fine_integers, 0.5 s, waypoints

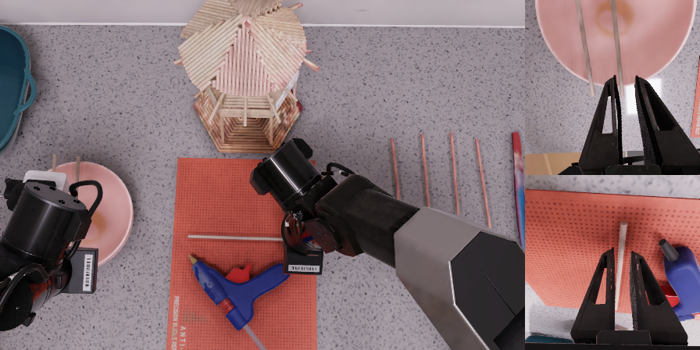R 319 -43 29, 10 19 -98, -100 2 -10, 11. L 278 228 128, 36 1 -93, -6 -100 -4, 16. Camera 149 7 857, 30 -2 -95, 0 -100 2
31946,-4279,2928,-20627,20914,934,1123,27825,22815,12764,-30618,1039,-5781,1589

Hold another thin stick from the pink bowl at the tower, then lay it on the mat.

31999,-4168,4791,-20498,20829,922,2042,27602,23242,11780,-30765,-324,-5856,1602
